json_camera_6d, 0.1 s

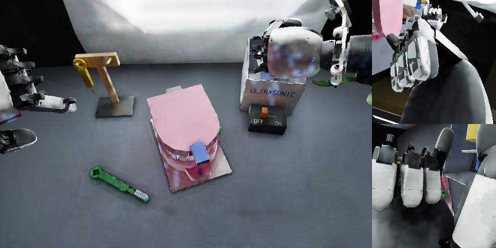R 209 -173 521, 6 -7 100, 100 2 -6, 33, tips 39 100 69, 40 44 77, 25 72 4, 39 72 -9, 54 69 -26. L -218 -7 364, 45 53 72, 84 -53 -13, 62, tips 26 -112 72, 31 -28 75, 17 -69 6, 32 -69 -7, 46 -70 -20. Camera 485, -5 -59 -81
{"right": {"position": [0.209, -0.173, 0.521], "rotation": [0.015, -0.997, -0.071, 0.998, 0.019, -0.058], "gripper": 0.033, "thumb": [0.039, 0.100, 0.069], "index": [0.040, 0.044, 0.077], "middle": [0.025, 0.072, 0.004], "ring": [0.039, 0.072, -0.009], "little": [0.054, 0.069, -0.026]}, "left": {"position": [-0.218, -0.007, 0.364], "rotation": [-0.314, -0.660, 0.682, 0.837, -0.532, -0.129], "gripper": 0.062, "thumb": [0.026, -0.112, 0.072], "index": [0.031, -0.028, 0.075], "middle": [0.017, -0.069, 0.006], "ring": [0.032, -0.069, -0.007], "little": [0.046, -0.070, -0.020]}}

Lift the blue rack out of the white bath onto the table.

{"right": {"position": [0.210, -0.172, 0.527], "rotation": [0.011, -0.998, -0.069, 0.998, 0.015, -0.060], "gripper": 0.030, "thumb": [0.039, 0.101, 0.069], "index": [0.040, 0.043, 0.077], "middle": [0.025, 0.072, 0.004], "ring": [0.039, 0.072, -0.009], "little": [0.054, 0.069, -0.026]}, "left": {"position": [-0.218, -0.007, 0.364], "rotation": [-0.314, -0.660, 0.683, 0.837, -0.532, -0.130], "gripper": 0.058, "thumb": [0.026, -0.112, 0.072], "index": [0.031, -0.028, 0.075], "middle": [0.017, -0.069, 0.006], "ring": [0.032, -0.069, -0.007], "little": [0.046, -0.070, -0.020]}}
